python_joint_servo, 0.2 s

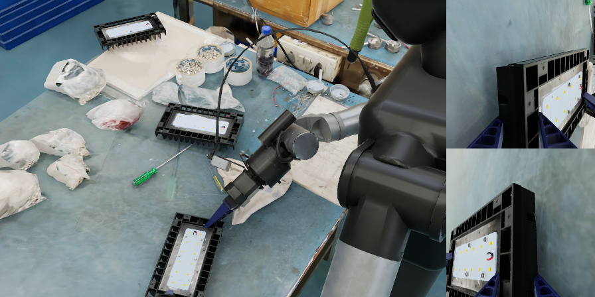R joints -32 -15 50 -86 -54 29 -55, 353 184 25, 35 83 -45, 22 -53 -82, 30. L joints 1 47 18 -62 110 81 110, 310 385 24, 51 -68 -52, 20 -50 84, 31. Camera -65 723 1004, 39 -56 -73, -82 -57 0
right.servo_j([-0.561, -0.264, 0.866, -1.500, -0.939, 0.509, -0.955])
right.gripper.move(0.030)
left.servo_j([0.025, 0.820, 0.315, -1.079, 1.913, 1.416, 1.926])
left.gripper.move(0.031)

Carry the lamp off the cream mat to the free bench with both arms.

right.servo_j([-0.574, -0.263, 0.872, -1.482, -0.961, 0.508, -0.967])
right.gripper.move(0.043)
left.servo_j([0.020, 0.816, 0.310, -1.068, 1.910, 1.414, 1.935])
left.gripper.move(0.044)
